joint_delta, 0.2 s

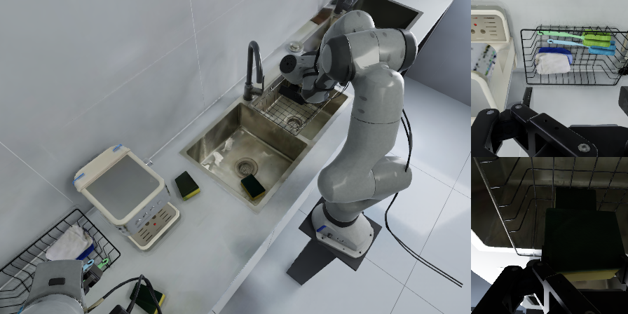R joints -39 27 -5 -122 -80 151 120, 405 -786 230, -7 -63 -77, 100 -3 -6, 64. L joints 2 -63 9 -160 6 125 7, 349 368 564, 47 2 -88, -1 100 1, 88. Camera 36 207 1236, 33 -40 -85, -77 -64 0

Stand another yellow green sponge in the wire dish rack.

R507530491514461508541460
